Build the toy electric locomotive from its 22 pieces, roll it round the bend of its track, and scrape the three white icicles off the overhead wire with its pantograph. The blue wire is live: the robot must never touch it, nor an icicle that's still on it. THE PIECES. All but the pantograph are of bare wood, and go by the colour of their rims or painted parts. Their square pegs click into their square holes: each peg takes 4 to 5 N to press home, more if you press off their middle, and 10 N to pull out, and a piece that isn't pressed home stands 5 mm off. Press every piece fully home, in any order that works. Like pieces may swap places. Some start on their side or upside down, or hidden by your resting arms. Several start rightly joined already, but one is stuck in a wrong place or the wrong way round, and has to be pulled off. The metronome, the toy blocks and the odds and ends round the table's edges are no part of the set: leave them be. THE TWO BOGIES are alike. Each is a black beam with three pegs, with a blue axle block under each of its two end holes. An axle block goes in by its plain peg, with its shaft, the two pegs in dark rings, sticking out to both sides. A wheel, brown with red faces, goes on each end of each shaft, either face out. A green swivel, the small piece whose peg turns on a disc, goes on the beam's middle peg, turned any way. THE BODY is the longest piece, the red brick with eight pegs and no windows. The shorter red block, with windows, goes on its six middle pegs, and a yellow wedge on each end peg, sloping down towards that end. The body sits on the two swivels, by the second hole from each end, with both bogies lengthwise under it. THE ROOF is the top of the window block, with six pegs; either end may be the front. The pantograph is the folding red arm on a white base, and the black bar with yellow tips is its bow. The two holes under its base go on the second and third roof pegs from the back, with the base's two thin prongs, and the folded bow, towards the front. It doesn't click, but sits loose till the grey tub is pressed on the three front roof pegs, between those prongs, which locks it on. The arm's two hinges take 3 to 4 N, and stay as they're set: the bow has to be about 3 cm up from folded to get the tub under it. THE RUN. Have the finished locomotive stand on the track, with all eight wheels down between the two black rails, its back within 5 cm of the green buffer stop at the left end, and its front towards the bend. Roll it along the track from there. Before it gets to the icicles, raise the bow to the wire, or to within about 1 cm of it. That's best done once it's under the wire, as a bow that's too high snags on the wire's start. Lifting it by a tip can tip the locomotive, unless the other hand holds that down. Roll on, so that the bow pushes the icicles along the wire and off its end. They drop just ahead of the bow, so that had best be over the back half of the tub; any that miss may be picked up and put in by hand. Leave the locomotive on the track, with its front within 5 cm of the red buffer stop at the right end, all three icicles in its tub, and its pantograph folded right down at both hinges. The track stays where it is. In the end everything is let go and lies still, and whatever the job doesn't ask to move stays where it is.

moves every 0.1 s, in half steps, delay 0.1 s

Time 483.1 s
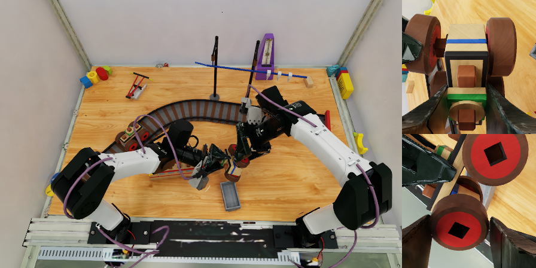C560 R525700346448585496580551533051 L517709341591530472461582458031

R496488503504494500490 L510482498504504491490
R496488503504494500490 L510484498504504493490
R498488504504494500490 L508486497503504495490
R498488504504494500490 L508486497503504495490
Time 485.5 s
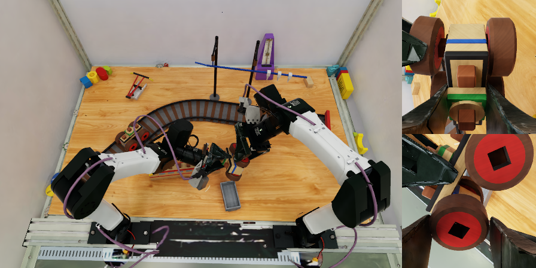C560 R525699346449586495579549536051 L518707341592528472463584460031

R497500501492492494490 L504496497
R498502499490490493490 L504496497
R499502497491488491490
R500502496491488491490
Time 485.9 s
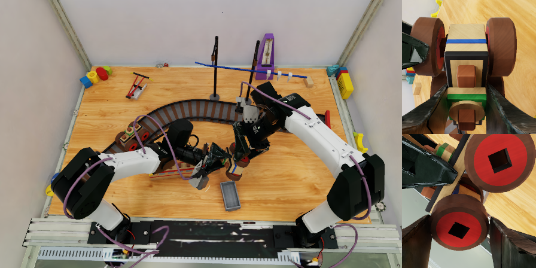C560 R525699346453587489580548537051 L518707341592528472463584461031

R500502496495490493490
R499502497497494496490
R499506493496496498490 L503488504504500495490
R499510488495498497490 L505476512509500491490
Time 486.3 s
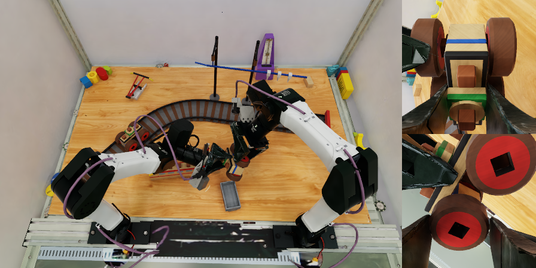C560 R525699345457589484580546539051 L518707341592528472463584461031

R500514487495498497490 L506466514512498488490
R499516484492498498490 L509458518516498486490
R500518482490498497490 L509452522517498484490
R500518482490498497490 L509452522517498484490
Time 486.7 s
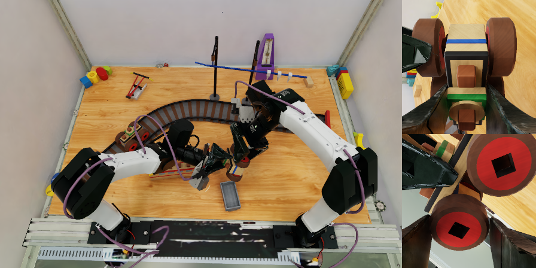C560 R524699345457589484580546539051 L518707341592527471463584461031

R501520480488498496490 L511448523520498483490
R501522480488498496490 L512444526522498482490
R502524479487500496490 L511440528523496480490
R501526476487498496490 L513436529524496478490
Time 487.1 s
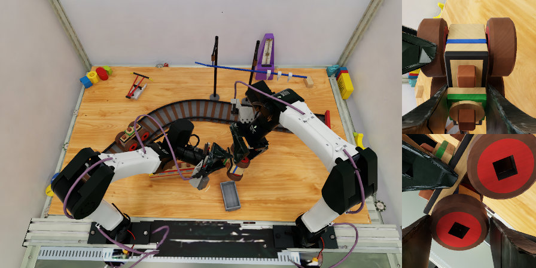C560 R524700344457589483580546539051 L518706341592527471463585461031

R501526476487498496490 L515434529527496477490
R501526476487498496490 L513434529527496477490
R501526476487498496490 L513434529527496477490
R501526476487498496490 L515434529527496477490
R501526476487498496490 L515434529527496477490
R501526476487498496490 L513434529527496477490
R501526476487498496490 L513434529527496477490
R501526476487498496490 L513434529527496477490
R501526476487498496490 L513434529527496477490
R501522480488500496490 L510446525520496481490
R501520485492500498490 L508460520516498486490
R501520485492500498490 L508460520516498486490
R499516488494500499490 L505470516512498490490
R500514491 L503478513509498491490
R498512495496500500490 L502484510507498495490
R498512495 L502484510507498495490
R497512496497502501490 L500490509504498495490
R496510498 L499494506504498497490
R497508501499502502490 L498500504500498500490
R497506501 L496506503497498501490
R496506503501502503490 L497508501
R496506503501502503522 L497508501
R496506503501502503522 L497508501
R496506503501502503519 L496508500
R498506499 L492520498492498507490
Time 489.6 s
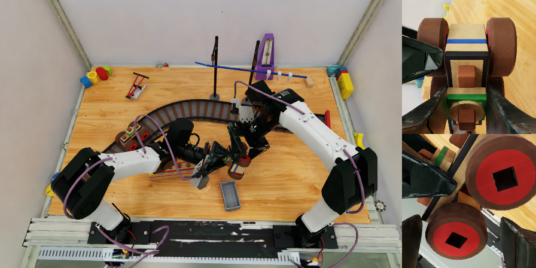C560 R524699345457589484579546540071 L519704341592525471465587464031

R502508496 L490524497491498509490
R504508493 L488530496490498511490
R506508492 L486536493488498512490
R506508492 L486536493488498512490
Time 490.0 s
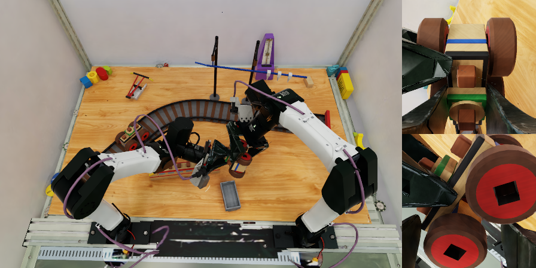C560 R523699346456588485579546541072 L520702342593524472467588465031

R506508492 L486536493488498512490
R506508492 L486536493489498513490
R506508492 L486534493489498513490
R506506492 L487534494489498513490
R505504494 L487532496490498511490
R507502495 L488530496490498511490
R507500495 L488530496491498509490
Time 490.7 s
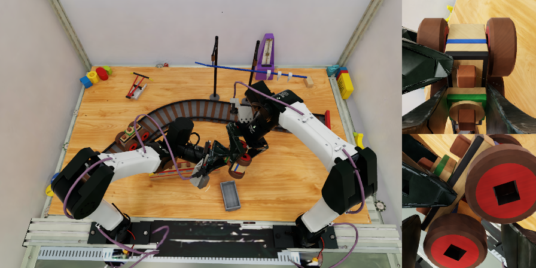C560 R523700346455588484579547540072 L520703342593525471466587464031

R507500495 L488530496491498509490
R507500495 L488530496491498509490
R507500495 L488530496491498509490
R507500495 L488530496491498509490
R507500495 L489528495491498509490
R505500494 L489528495491498509490
R505500494 L490528493491498509490
R505500494 L490526493491498509490
R504498495 L492526494492498507490
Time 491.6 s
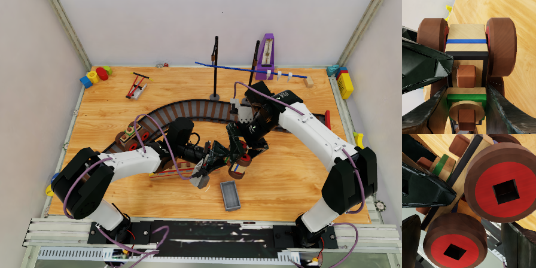C560 R523701345455588484579547539072 L520703341592525471465587464031

R504498495 L491526496492498507490
R504498495 L491526496494498508490
R504498495 L491524496494498508490
R504498495 L492526494492498507490
R504498495 L491526496492498507490
R504498495 L491526496492498507490
R504498495 L491524496494498508490
R504498497 L492526494494498508490
R511486501 L492526494492498507490
R517476502 L491526496492498507490
R528456502 L491526496492498507490
R536438509 L491526496492498507490
R544422515 L491526496494498508490
R543416517505498503500 L491526496494498508490
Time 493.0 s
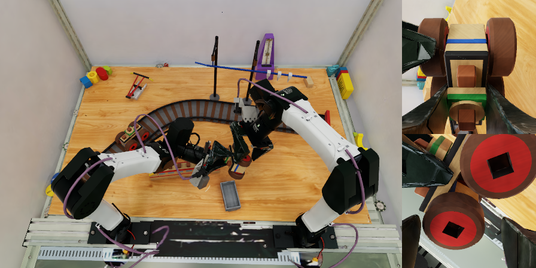C560 R527696344457589482580546537073 L520703341592525471465587464031

R535424511505496503500 L483514498494498508490
R530434506 L476502499491496509490
R518460504 L456488503489488513490
R508480506 L440468508488480514490
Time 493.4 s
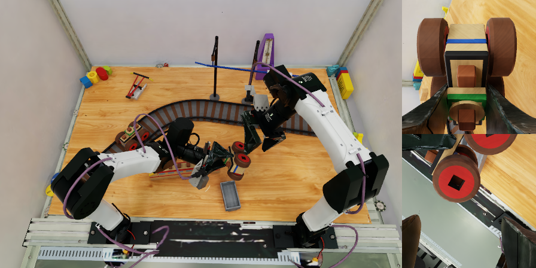C560 R534685346457589486580545539073 L518704341592526470464585462031

R498494508 L422464513486470520490
R494498513 L412476517480460526490
R491498518 L406502519473452531490
R490498520 L403520521467448535490
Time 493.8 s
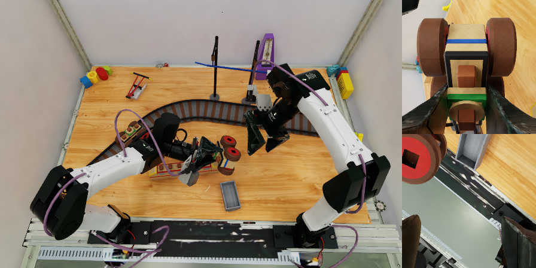C560 R535684344458589483580545539073 L509695341594528479466584457031

R490498520 L401532520464444538490
R490498520 L399540519461444539490
R490498520 L399542519462442537490
R490498520 L397536519463442535490
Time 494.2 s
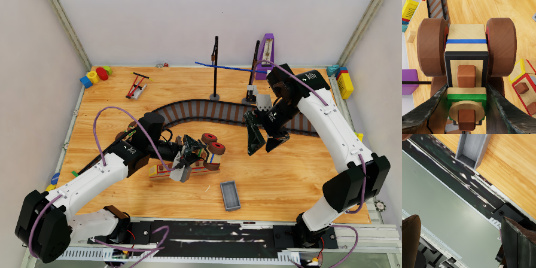C560 R535684344458589483580545539073 L496694343593537496468575442031

R490498520 L397530519464442533490
R490496520 L395524518464444533490
R492496516502500505500 L396524516464444532490
R495494511 L394528512462444532490
